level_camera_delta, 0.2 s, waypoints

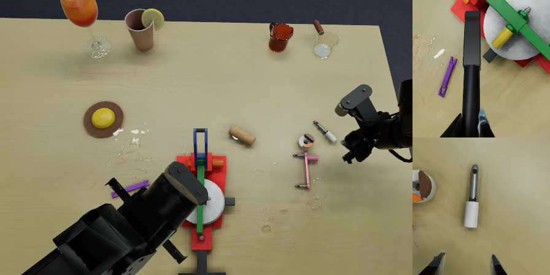R 322 685 316, -25 90 34, 80 0 59, 35. L -97 603 137, -2 91 42, 66 33 -68, 14. Camera 746, 0 91 42, 100 0 0

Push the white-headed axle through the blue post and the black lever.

R501500501501500500499 L519502499517483492486
